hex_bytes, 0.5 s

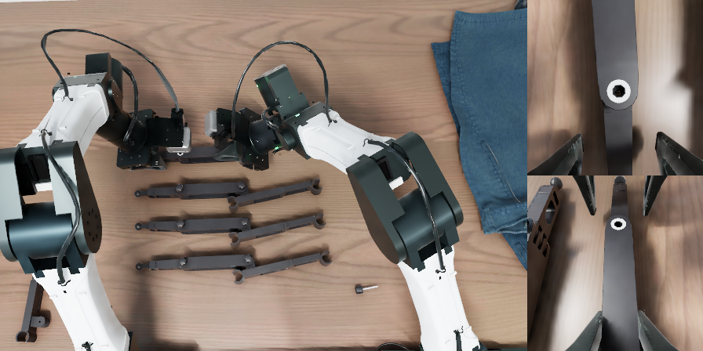R -101 877 363, -81 59 -4, -5 0 100, 19. L -212 883 359, 34 94 0, 1 0 -100, 46. Camera 907, -2 94 34, 100 2 0

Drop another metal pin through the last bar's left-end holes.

800800800800800800DFD83E7C05BD87F7DF7BD7D4
